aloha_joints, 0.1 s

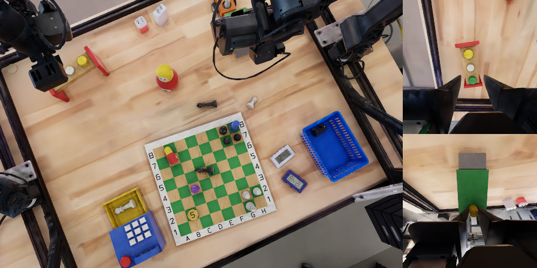R joints -12 88 58 -56 36 -98, 158 -221 117, 59 -5 -81, 10 99 1, 14. L joints 44 105 91 -77 -1 42, 238 220 143, 0 1 -100, -100 -3 0, 43. Camera -115 16 704, 10 -5 -99, -42 -91 0
[0.770, 1.836, 1.596, -1.338, -0.018, 0.734, 0.54, -0.216, 1.534, 1.015, -0.971, 0.620, -1.714, 0.18]

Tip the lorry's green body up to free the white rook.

[0.778, 1.857, 1.613, -1.342, -0.017, 0.770, 0.55, -0.216, 1.534, 1.013, -0.968, 0.621, -1.714, 0.09]
